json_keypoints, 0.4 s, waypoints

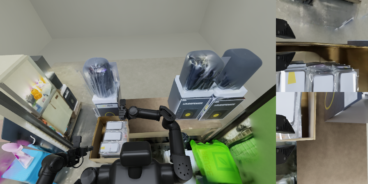R 464 89 330, 27 1 -96, 1 -100 -1, 26. L 223 395 309, 42 1 -91, 0 -100 -1, 31. Camera -73 -33 1329, 66 0 -75, -3 -100 -3
{"right": {"points": [430.8, 88.3, 445.4, 463.3, 112.6, 330.1, 463.9, 66.1, 329.8]}, "left": {"points": [172.6, 394.0, 418.1, 223.2, 369.3, 309.1, 223.1, 420.4, 309.5]}}

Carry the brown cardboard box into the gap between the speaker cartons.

{"right": {"points": [430.4, 85.0, 347.7, 461.9, 110.9, 232.5, 464.7, 65.1, 232.1]}, "left": {"points": [172.2, 403.4, 314.2, 223.1, 376.8, 205.9, 222.5, 427.0, 204.9]}}
